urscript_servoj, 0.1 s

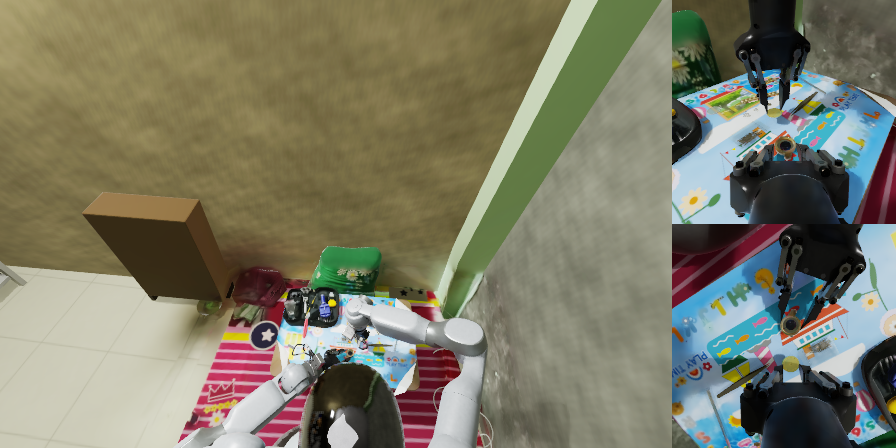R joints 30 69 -81 86 -8 -7 -70, 498 -54 37, 11 -7 -99, 48 88 -1, 23. L joints 56 -54 10 -108 -26 29 5, 441 -18 12, 56 -63 -54, -75 -67 0, 33. Camera -43 26 1274, 70 4 -71, 9 -100 3
servoj([0.5208, 1.1978, -1.4145, 1.5062, -0.1362, -0.1298, -1.2213]) # right
rq_move(194) # right
servoj([0.9817, -0.9366, 0.1779, -1.8860, -0.4520, 0.5065, 0.0930]) # left
rq_move(169) # left

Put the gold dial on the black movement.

servoj([0.5199, 1.2076, -1.4221, 1.5452, -0.1372, -0.1714, -1.2183]) # right
rq_move(209) # right
rq_move(182) # left
